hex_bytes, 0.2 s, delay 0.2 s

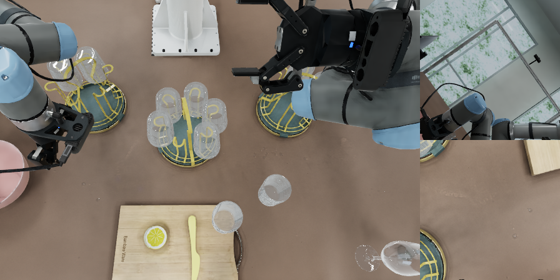R -320 647 256, -9 100 0, -25 -2 -97, 79. L 50 273 272, -100 1 -5, -3 -82 57, 88. Camera 815, 6 91 41, 100 -7 0

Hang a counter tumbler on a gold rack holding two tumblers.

5C5968863812816A61192800800800800800800007
